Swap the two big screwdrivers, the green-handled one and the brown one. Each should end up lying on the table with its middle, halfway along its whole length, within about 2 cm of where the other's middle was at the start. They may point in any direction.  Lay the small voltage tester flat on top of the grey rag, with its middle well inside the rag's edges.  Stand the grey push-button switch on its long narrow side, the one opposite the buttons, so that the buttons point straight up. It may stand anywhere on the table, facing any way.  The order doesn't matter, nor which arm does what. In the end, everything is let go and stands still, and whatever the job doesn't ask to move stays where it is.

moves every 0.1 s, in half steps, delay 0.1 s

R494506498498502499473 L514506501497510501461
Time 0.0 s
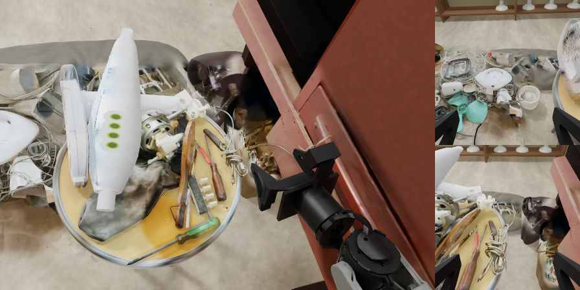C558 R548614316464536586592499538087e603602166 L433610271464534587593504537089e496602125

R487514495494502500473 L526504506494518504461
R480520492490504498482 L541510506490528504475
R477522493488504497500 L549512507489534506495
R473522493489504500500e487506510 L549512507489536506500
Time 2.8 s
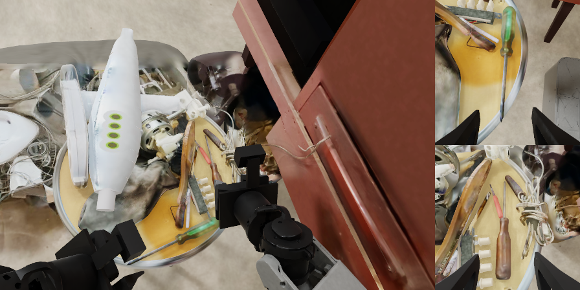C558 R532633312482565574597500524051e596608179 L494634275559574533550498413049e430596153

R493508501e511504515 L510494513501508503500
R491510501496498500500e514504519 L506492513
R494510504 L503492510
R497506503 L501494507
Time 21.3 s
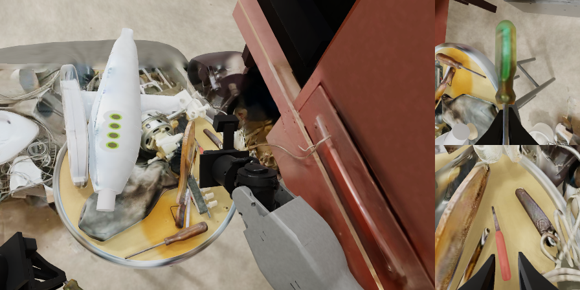C558 R523648332475573564596512524014e590612203 L469631267560580510433556452005e399569161

R500500500500500500493
hold
hold
hold
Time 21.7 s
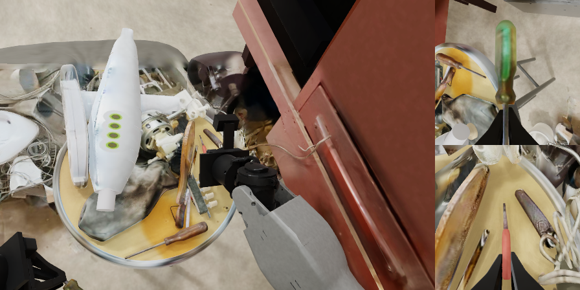C558 R523647332475573564596512524008e590612203 L469631267560580510433556452005e399569161

R501486496504500500500
R504472491506502500500
R506458481508502501500
R506458468510502502500e536496474
R508462454509502504500e546492465
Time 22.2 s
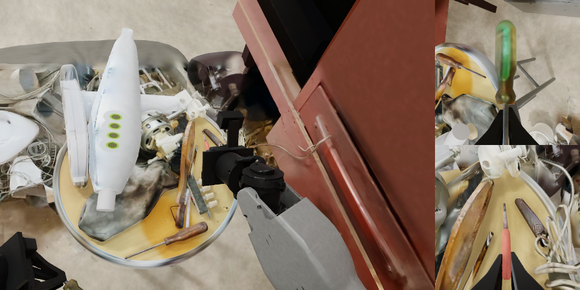C558 R524640330475568569597512523008e592612199 L469631267560580510433556452005e399569161

R508468441507498503500
R512482453
R506492470503500499500
R502496484
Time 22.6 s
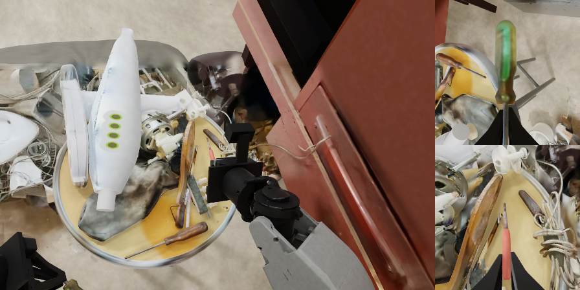C558 R525636321473566570596513524008e599611193 L469631267560580510433556452005e399569161

R501492487e525496501
R503492486502502501500e529496503
R501494486
R504498491
